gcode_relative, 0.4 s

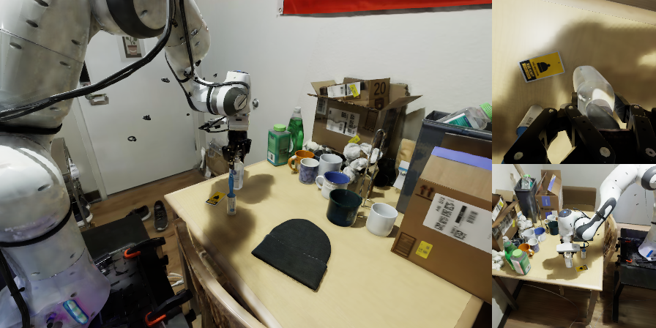R 575 227 122, -2 2 -100, 97 23 -1, 47. Camera 108 -485 579, 52 72 -47, 82 -58 2

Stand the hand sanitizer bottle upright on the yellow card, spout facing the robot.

G91 G1 X-39.9 Y3.0 Z0.2 A-0.1 B-0.4 C16.0 S7.5
